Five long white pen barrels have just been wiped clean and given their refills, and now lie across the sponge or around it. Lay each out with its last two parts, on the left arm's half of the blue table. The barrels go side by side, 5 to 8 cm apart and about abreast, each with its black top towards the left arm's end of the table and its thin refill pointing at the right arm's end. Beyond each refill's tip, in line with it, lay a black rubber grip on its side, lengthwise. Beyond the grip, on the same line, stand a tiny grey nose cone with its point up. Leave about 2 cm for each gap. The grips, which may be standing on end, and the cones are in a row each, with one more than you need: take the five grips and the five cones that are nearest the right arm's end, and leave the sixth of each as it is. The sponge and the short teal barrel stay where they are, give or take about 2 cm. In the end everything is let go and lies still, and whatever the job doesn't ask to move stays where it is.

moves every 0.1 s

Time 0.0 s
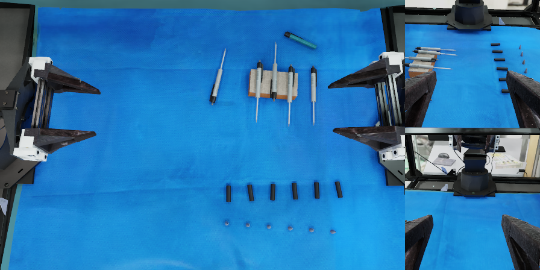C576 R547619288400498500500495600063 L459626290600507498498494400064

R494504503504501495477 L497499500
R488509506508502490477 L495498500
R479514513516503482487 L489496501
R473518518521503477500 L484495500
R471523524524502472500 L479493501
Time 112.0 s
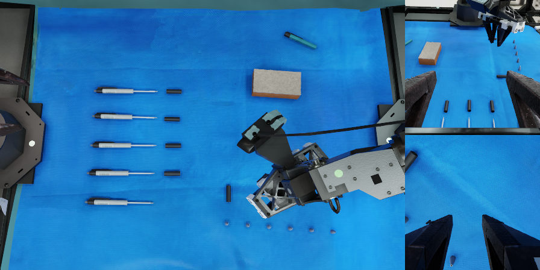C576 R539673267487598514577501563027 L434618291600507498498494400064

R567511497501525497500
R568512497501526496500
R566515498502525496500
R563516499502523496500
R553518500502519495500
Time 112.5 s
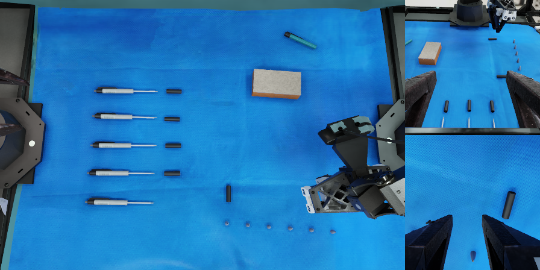C576 R563674264493598516595502530027 L434618291600507498498494400064

R545519501502516495500
R532519503503511495500
R523519503503506495500
R513516504503503496500
R508512505503501496500
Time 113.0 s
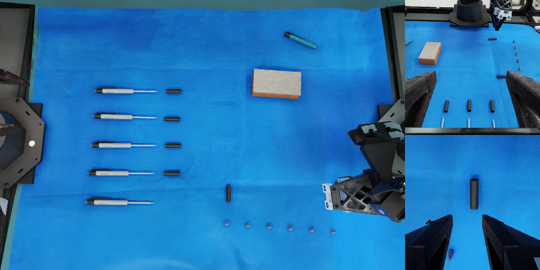C576 R574678262496599516599501514027 L434618291600507498498494400064

R507511505504500496500
R507510506504500496500
R506510505503500496500
R505510505503500496500
R505508505503500496500
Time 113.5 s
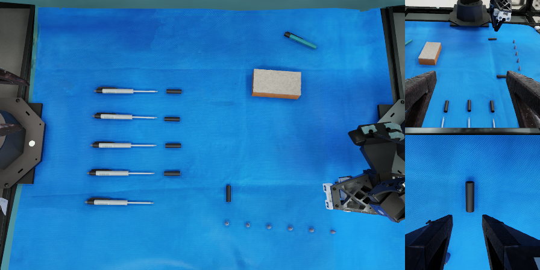C576 R575679263498598517599500514027 L434618291600507498498494400064

R503505503502500498500
R502503503
R501502502
hold
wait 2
R499508500
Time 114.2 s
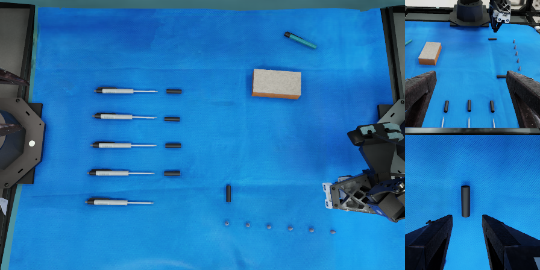C576 R576680264499598519599498514027 L434618291600507498498494400064

R499515499
R500521500
R500523501
R500519501
R500514501
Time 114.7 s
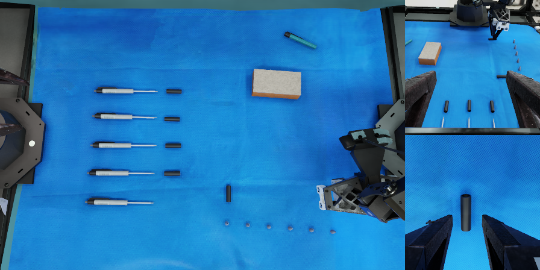C576 R576688264499598519599498515027 L434618291600507498498494400064

R500509501
R500506500
R501504501
R501502501
hold
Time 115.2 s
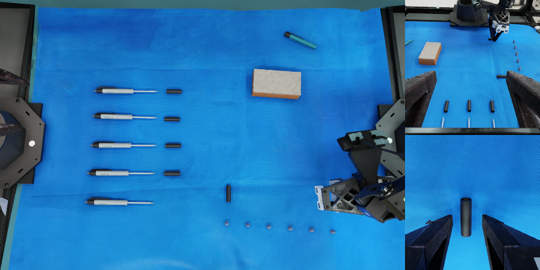C576 R576691264499598519599498515027 L434618291600507498498494400064

hold
hold
R500500501500502500473
R500500501500501500473
R500500500500501500486
R500500501500501499492
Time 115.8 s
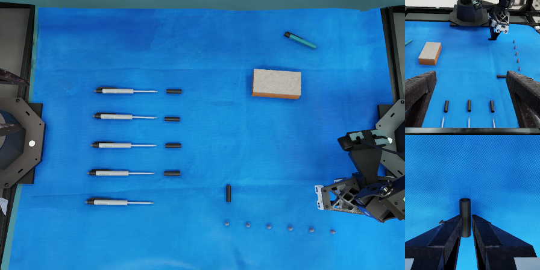C576 R576691264499598519599498514008 L434618291600507498498494400064

R500500501500500499492
R500500500500500500492
R500495501
R501489500
R499483499
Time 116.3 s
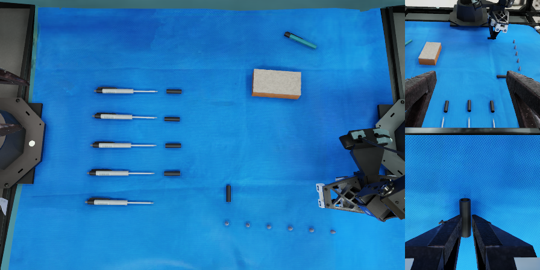C576 R577690265501598520599497513008 L434618291600507498498494400064

R497479497
R496482496
R496487496
R495491496
R495494495
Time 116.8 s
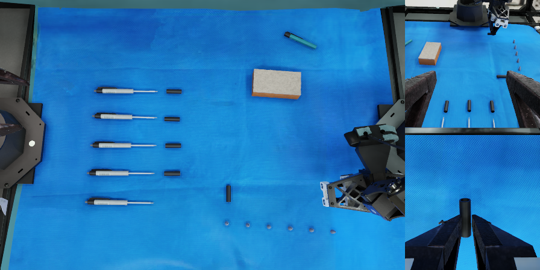C576 R577685265501598520599496513008 L434618291600507498498494400064

R495495496
R495495495
R495495495
R497496496
R498498498
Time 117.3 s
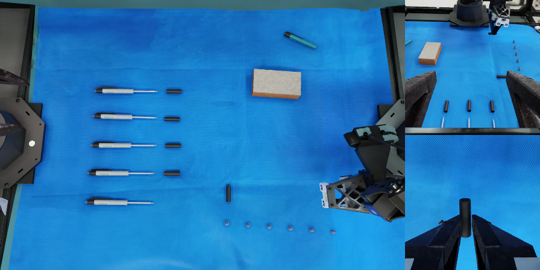C576 R576684264500598519599498513008 L434618291600507498498494400064

hold
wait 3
R494495500500498500492
R488490499500495500492
R471487498500488500492
R457487497500482500492
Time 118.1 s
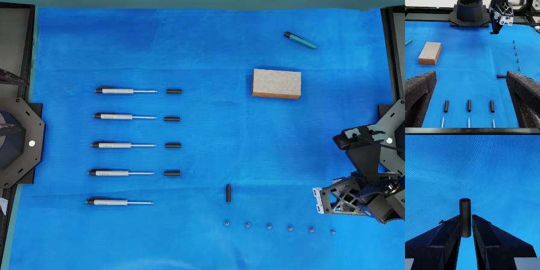C576 R569680263497598518597498526008 L434618291600507498498494400064

R444491497501477500492
R439494497502475500492
R436496497501474500492
R436498497501473500492
R434499496500473501492
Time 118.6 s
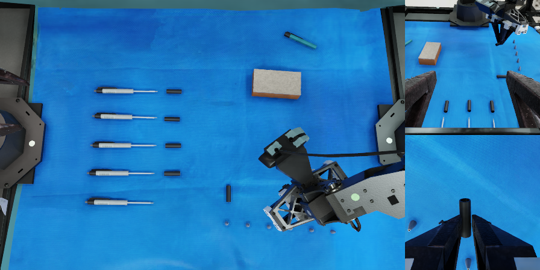C576 R543678262491598516577497564008 L434618291600507498498494400064

R434500495500474501492
R434501495500474501492
R434501495500474501492
R434503495500474501492
R433503496499474501492
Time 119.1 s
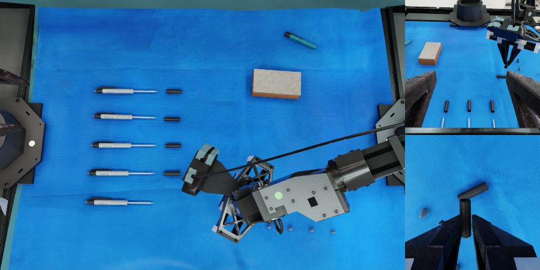C576 R514680260485598511541496591008 L434618291600507498498494400064

R434505495499474501492
R434506496499475502492
R442508496499478502492
R449511496499481502492
R463512497499487502492
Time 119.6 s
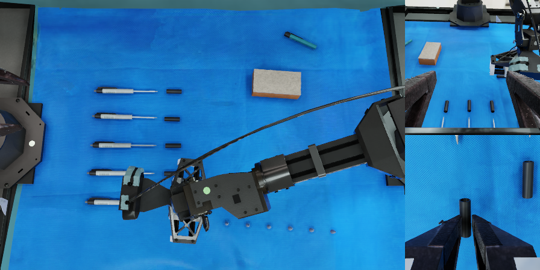C576 R489686259483598504504496600008 L434618291600507498498494400064

R475512498499492502492
R486508498499497502492
R492505499
R495499499
R495496499
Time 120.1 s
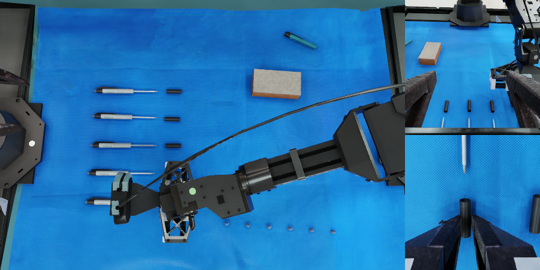C576 R485691259482598503499497600008 L434618291600507498498494400064

R496496500
R496496499
R496496500
R497496500
R498496500499500501520
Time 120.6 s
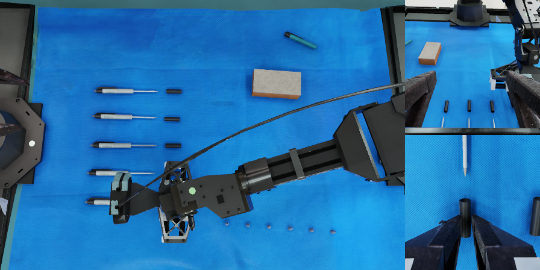C576 R485691258482598503500497600010 L434618291600507498498494400064

R499496500499500501520
R499497501500500500515
R499497500
R500497499
hold
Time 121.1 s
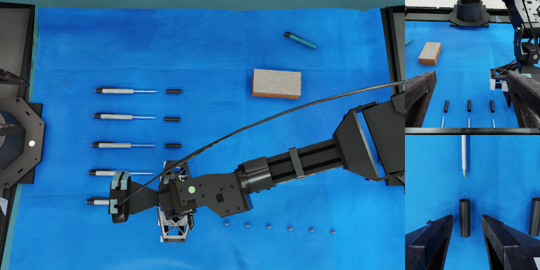C576 R485691259481598502500498600026 L434618291600507498498494400064

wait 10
R500488500
R500478500
R512466497
R526457492500500500500
R549464485500500497500
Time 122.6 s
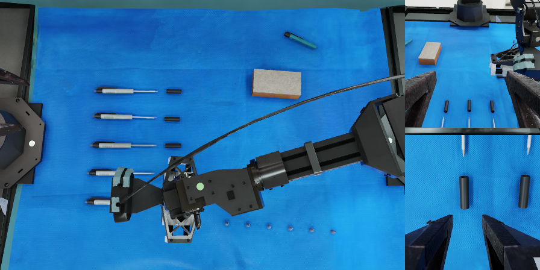C576 R490680258482598503500498600026 L434618291600507498498494400064

R567477477500500495500
R574491475500499494500
R574500476500499494500
R564509482500500495500
R554513486500500496500
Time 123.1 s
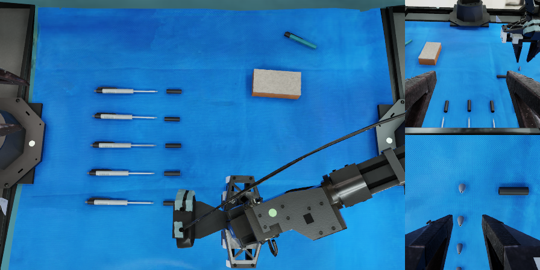C576 R517676249489599502500498600026 L434618291600507498498494400064

R536516491500500497500
R524518496500500497500
R513514498
R508509500
R507506499
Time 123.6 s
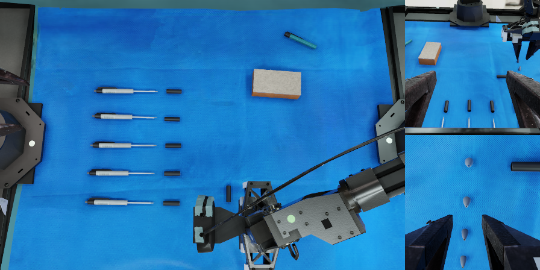C576 R524679247490600501499499600026 L434618291600507498498494400064

R506506500
R506506500
R506505500
R505504499
R503503499
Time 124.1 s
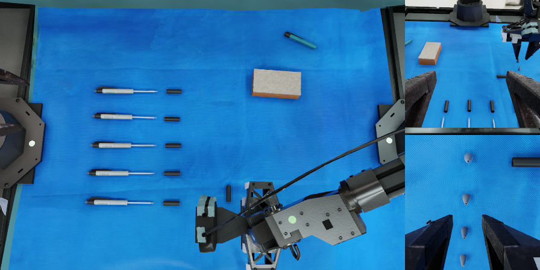C576 R525680247491600502500498600026 L434618291600507498498494400064

hold
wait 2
R500509501
R501516501
R501523501
R501527501
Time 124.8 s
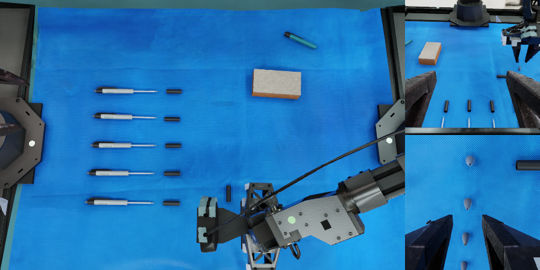C576 R525683247490599501500499600026 L434618291600507498498494400064

R502525501
R502521502
R501516502
R501513502
R502511503
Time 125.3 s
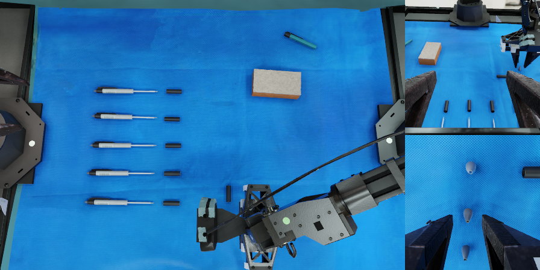C576 R525689246490599501500499600026 L434618291600507498498494400064

R502509502
R502507502
R501507502
R501507502
R501506502
R501505502
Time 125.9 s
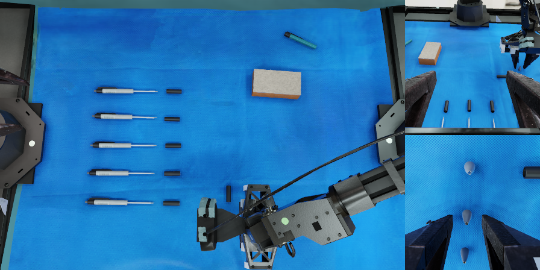C576 R525690247491600501500499600026 L434618291600507498498494400064

R500503501
hold
hold
hold
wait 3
R500500501501500500473
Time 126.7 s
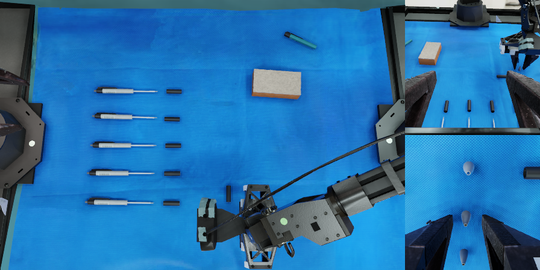C576 R526691247491600502500498600020 L434618291600507498498494400064

R500499500500500500473
R500499500500500500486
R499499499500500500493
R500500500500500500493
R499499499500500500493
R499494499
R499488499
